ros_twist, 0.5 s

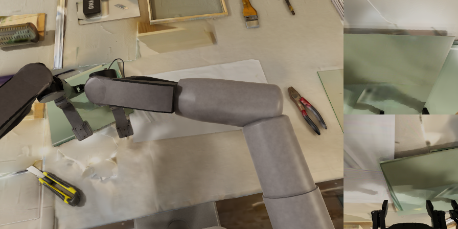R 540 123 35, 50 9 -86, -10 99 5, 70. L 548 269 21, 37 10 -92, -34 94 -3, 70. Camera 155 -11 700, 37 -5 -93, -17 -99 -1

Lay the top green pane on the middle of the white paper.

right_twist: {linear: {x: 0.004, y: 0.001, z: -0.003}, angular: {x: 0.00, y: 0.00, z: 0.00}}
right_gripper: {position: 0.070}
left_twist: {linear: {x: 0.001, y: -0.002, z: 0.000}, angular: {x: 0.00, y: 0.00, z: 0.00}}
left_gripper: {position: 0.070}
